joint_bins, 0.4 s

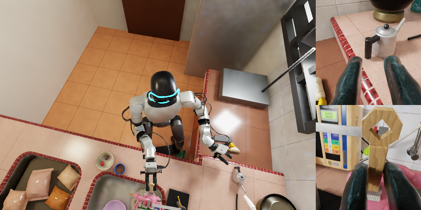R joints -29 -2 10 -21 3 40 -22, 409 -101 312, 99 -8 7, -8 -99 8, 15. L joints -5 36 -6 -3 -46 7 49, 319 354 167, 70 67 -25, 69 -72 0, 25. Camera 371 -66 1127, -43 5 -90, 12 99 0

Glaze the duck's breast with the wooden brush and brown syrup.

135 128 131 142 126 107 129 0 128 128 128 128 128 128 128 90
